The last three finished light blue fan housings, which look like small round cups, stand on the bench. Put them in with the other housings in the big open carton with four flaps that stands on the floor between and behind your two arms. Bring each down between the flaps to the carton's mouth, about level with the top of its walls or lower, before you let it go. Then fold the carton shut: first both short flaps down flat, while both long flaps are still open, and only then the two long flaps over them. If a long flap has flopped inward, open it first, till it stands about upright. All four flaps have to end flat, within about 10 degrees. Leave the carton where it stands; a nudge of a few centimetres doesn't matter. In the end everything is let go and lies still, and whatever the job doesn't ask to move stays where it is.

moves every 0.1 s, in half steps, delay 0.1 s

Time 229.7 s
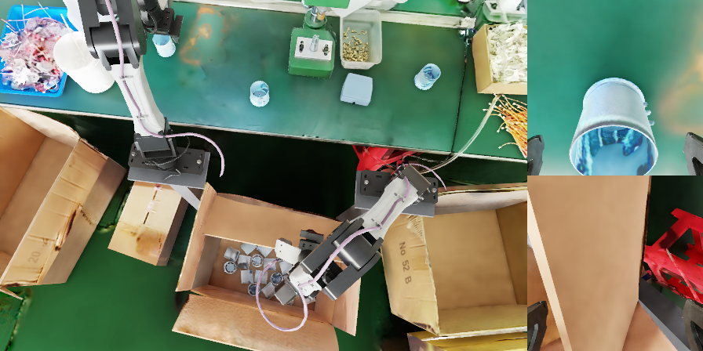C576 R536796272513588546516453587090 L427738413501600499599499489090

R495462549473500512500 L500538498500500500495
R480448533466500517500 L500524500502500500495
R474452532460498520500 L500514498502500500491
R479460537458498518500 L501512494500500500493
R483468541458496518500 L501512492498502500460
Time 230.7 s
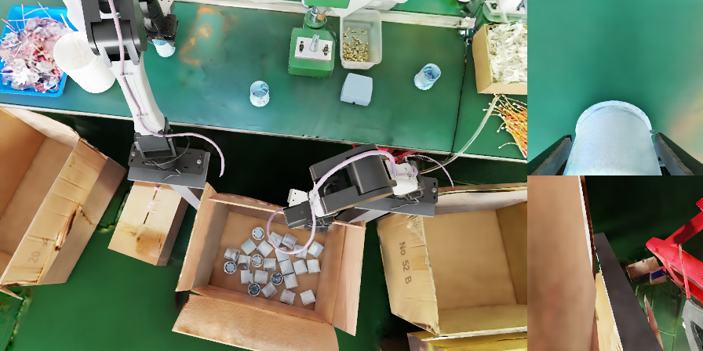C576 R544784300511598517523480595090 L427743414501600501599499489051

R476492530471490520500 L502490488
R476494532473490520500 L500476488
R477494536476490519500 L500446488
R477496540478490519500 L501418490
R476474534484490518500 L501396494
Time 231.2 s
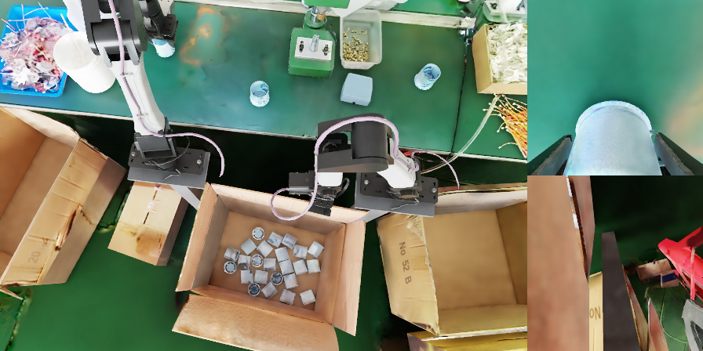C576 R546784309509600504524494597090 L427742414501600499599499489051

R475452526490490518500 L501386490
R473428508494490517500 L500398484
R481416495493492511500 L501416478
R496432486493494505500 L501446476
R508452485492496499500 L501464478
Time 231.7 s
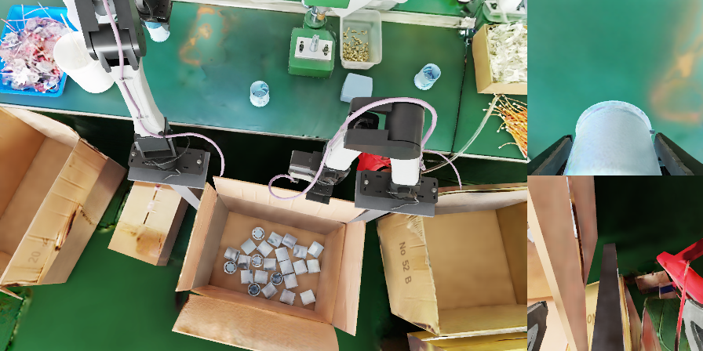C576 R542773315500600502522498598090 L427726416501600501599499489051

R510470484492498497500 L501474482
R502474486492498501500 L500474488
R490474487495498505500 L501474492
R482472488495498509500 L499474494
R480474489495500509500 L499476496
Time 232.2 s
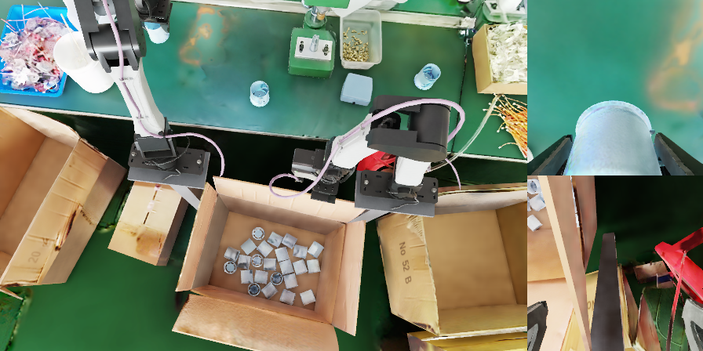C576 R545768314505600501520498598090 L427725414501600498599499489051

R481476491493502509500 L500484498
R481482491493502509500 L500494498
R481488493493502511500
R481490493495502511500
R479492493495502511500
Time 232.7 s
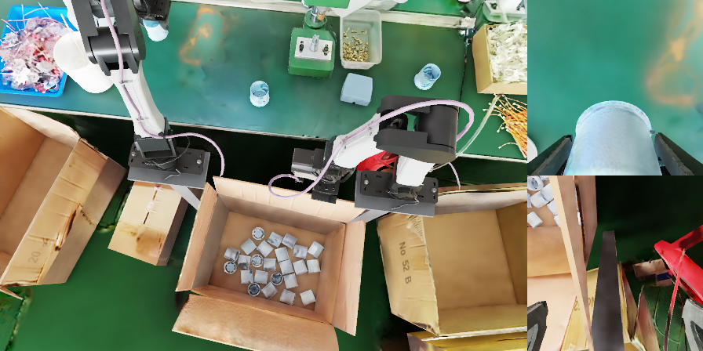C576 R546765314506600501520498598090 L427722413501600500599499489051

R479492493495502511500
R479492493496502513500
R479492495495502511500
R483496494497500508500
R491500495
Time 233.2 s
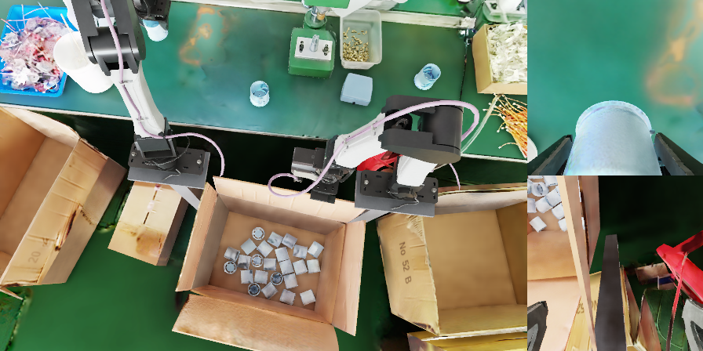C576 R544764313503600500520500598090 L427722413501600500599499489051

R494500499
R496500501
hold
hold
hold
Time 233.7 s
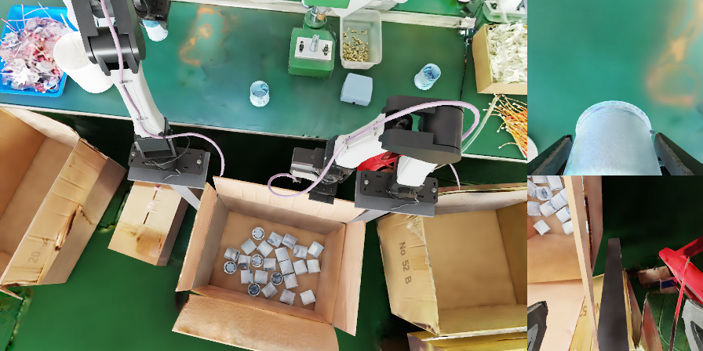C576 R543764313501600499520501598090 L427722413501600500599499489051

hold
R503476504500506500500 L521500479
R505450507500512500500 L543498458
R507454507500510498500 L539496462
R511454507499512494500 L545488463506500499490
R521458505499512490500 L547490463506496499490
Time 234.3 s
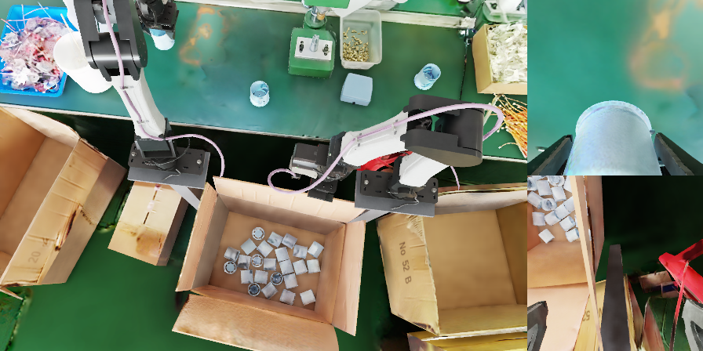C576 R541758313496600500523501597090 L432723407500600497599499485051

R523450505497514490500 L557494446
R517458504499512492500 L547494461504496499490
R517458506499512490500 L547494463506494499490
R521456505497514490500 L549496461504494499490
R519444509497516490500 L559498447504494499490
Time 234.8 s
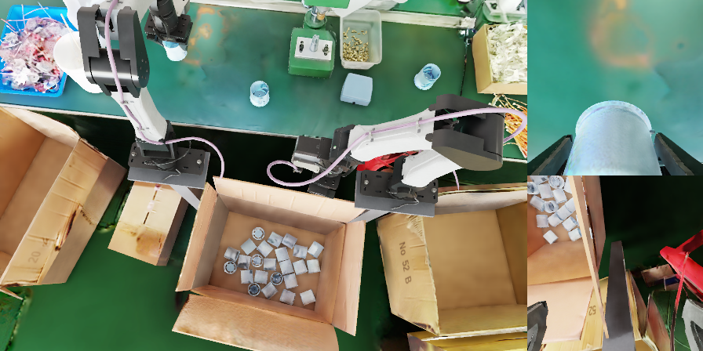C576 R542750314497600499529501596090 L442722397500600498599500483051

R515454508499514492500 L549496461504494499490
R520450511499516492500 L547494459504492497490
R528448514497520490500 L548496457502492498490
R529436522497524492500 L555498446502492498490
R531432532497528492500 L564498441502494498490
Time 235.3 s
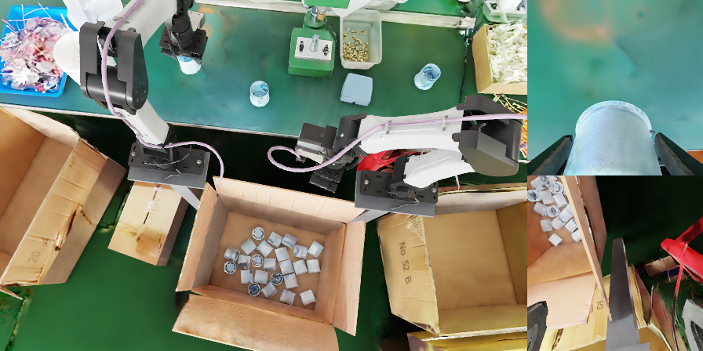C576 R543740317497600499539502592090 L452722386500600499598500481051

R538434537497530490500 L562498441502490498490
R539444533497528490500 L554498450500490498490
R541452535497528490500 L553500448500488498490
R542458539497528490500 L555500444498488500490
R537468535497524492500 L545500449498490500490
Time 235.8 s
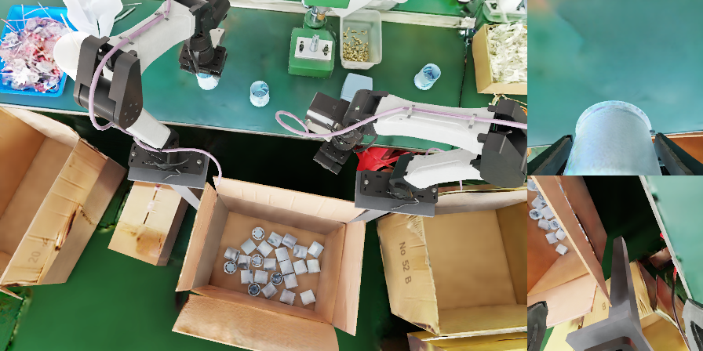C576 R547728326497600500557502582090 L464722375500600500598500478051

R536472537497522494500 L545500449498488500490
R536472541497522494500 L545502443498488500490
R529476536497518496500 L535502451498488500490
R532476538497518496500 L537504444498490500490
R538480539497518494500 L538508440498490500490
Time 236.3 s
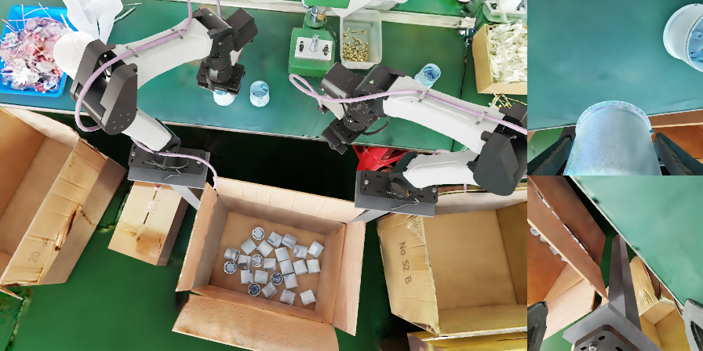C576 R553723335498600500572502569090 L475722364500600500597500476051

R533484532497516494500 L531508449498492500490
R535486535497516496500 L533512445500494498490
R541488537495516495500 L532514441500492498490
R537490533495514495500 L527514450500492498490
R539492535495512495500 L526518444500494498490
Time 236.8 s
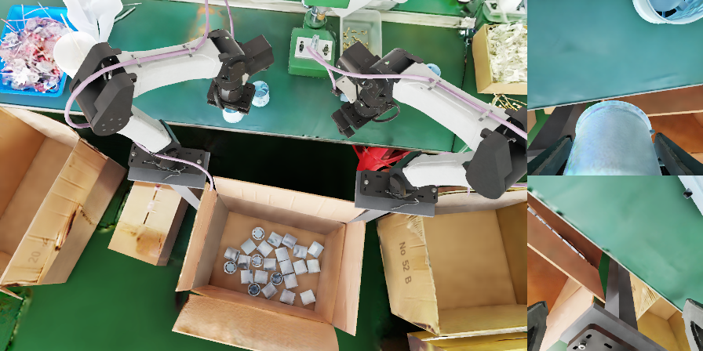C576 R559720343497600500582502557090 L481725352499600500596501473051

R543494536495512497500 L526524440502494498490
R539494531495510497500 L521522447
R543494532495512497500 L518524443501496496490
R547496534495512497500 L516528443501496496490
R542498528495510497500 L513528448
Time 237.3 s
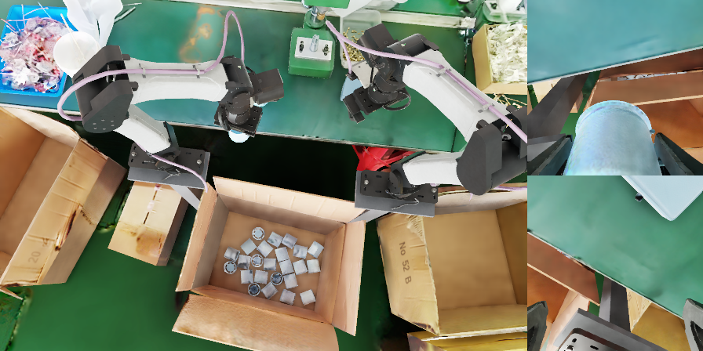C576 R567719350498600500588502547090 L484730340499600500595501469051

R547500532495510497500 L510532444500498498490
R549500535497510496500 L508536440499498496490
R545500534497508496500 L503536447500500498490
R552500539498512498500 L500540441500500498490
R557500547500512498500 L502542439500500498490
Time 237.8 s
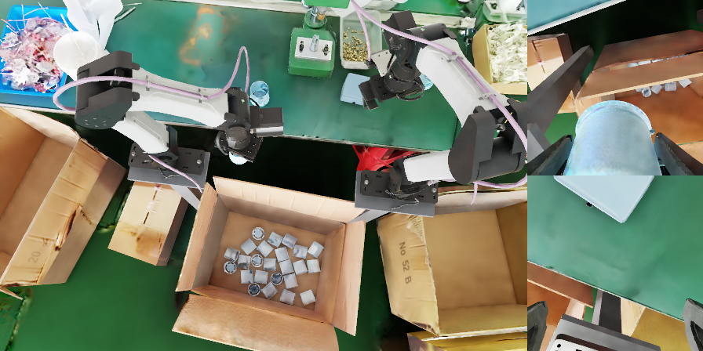C576 R577719356498600499594502535090 L484736328499600501593501462051

R551500543500512498500 L500538445
R555500547500512498500 L500540445500500500490
R560502550500514498500 L500542445500498498490
R560502550500514498500 L499542448500500500490
R566504553500516500500 L498544446500500500490
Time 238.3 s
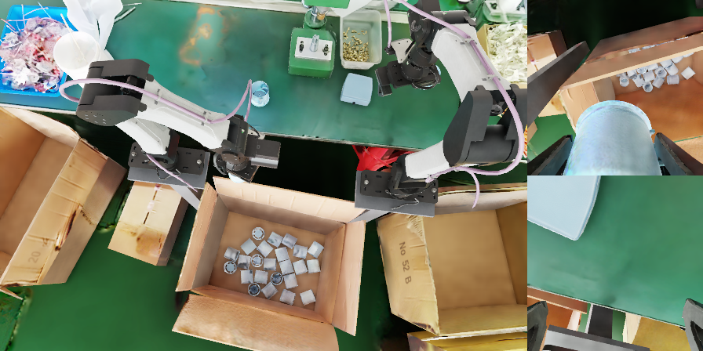C576 R588719364498600499597502523090 L483744316500600501590500455051

R566502553500516500500 L501544447500498500490
R575504558500520498500 L500548443500500498490
R552504541500512498500 L501536462
R550504539498512498500 L500540458498496498490
R554504541498514498500 L501550449498498498490
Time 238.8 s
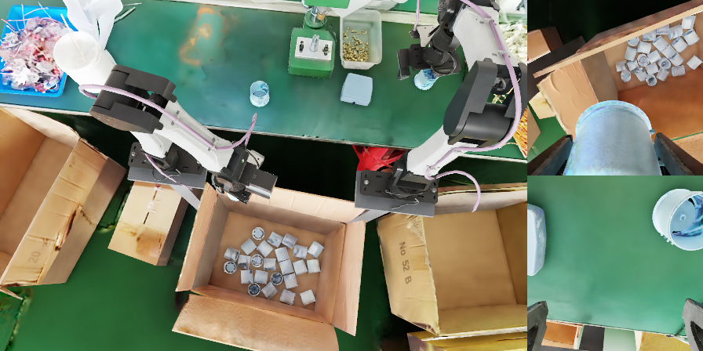C576 R600720374498600500600502508090 L482751306500600501587500450051

R565506549496518499500 L493562438500502502490
R566508541496518501500 L493570438500504502490
R557508534494516501500 L500572439498502498490
R550506527494516501500 L506572441497500496490
R543506522494514501500 L510574440497500496490
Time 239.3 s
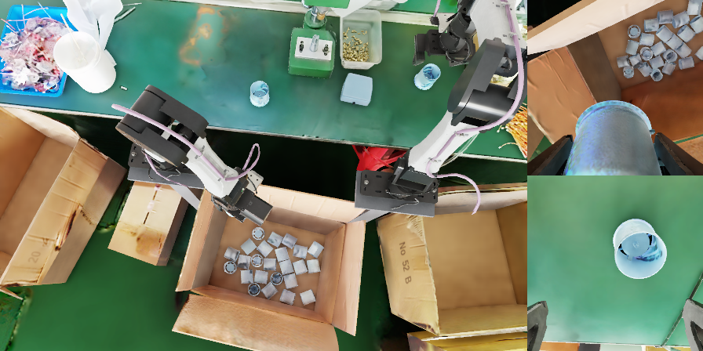C576 R612720383499600502600501497090 L480764296498600503583503444051

R537508517492512501500 L512576440495500495490
R532510512492512501500 L516570443495500493490
R519510505492508501500 L515574447495500495490
R512510496492506501500 L513578452495500495490
R505508493492502501500 L512576458
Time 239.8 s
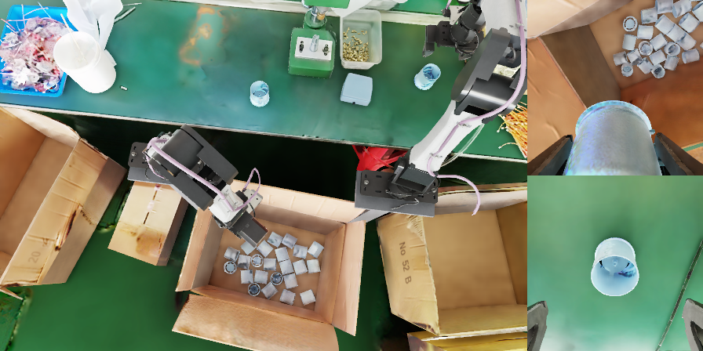C576 R618720388499600502600501490090 L479778286499600503579503439051

R505508493492502501500 L509580462495500497490
R505508495492502501500 L509584466498500498490
R505508495494502501500 L508584469498500498490
R505508495 L505586475498500498490
R503506495 L501588480
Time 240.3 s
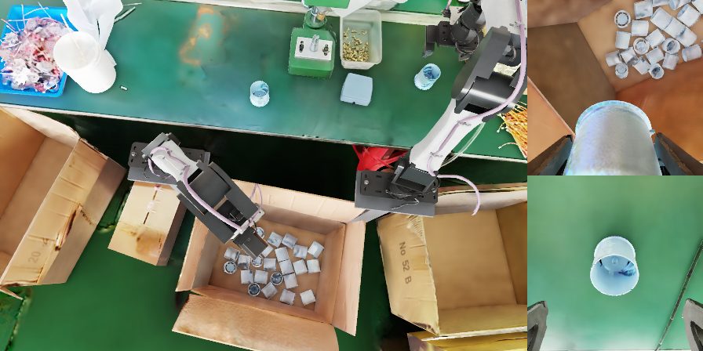C576 R618720387498600501599502490090 L481794280500600502577501437051

R501504496 L500590484498500500490
L500592488
L500592488500500500490
L499590490
L493568495
